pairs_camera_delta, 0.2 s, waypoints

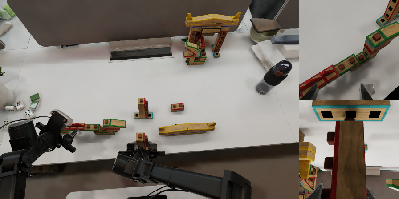R -28 177 793, 2 -32 95, -100 0 2, 43. L -298 112 729, 35 -24 90, 84 51 -19, 43. Camera 903, -2 -46 -89

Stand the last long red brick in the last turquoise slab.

R: position x=-1 y=+2 z=+3 rotation rx=-0.5 ry=+0.0 rz=+0.0 grip=-12 | L: position x=+0 y=+0 z=+0 rotation rx=+0.0 ry=+0.1 rz=+0.0 grip=+1
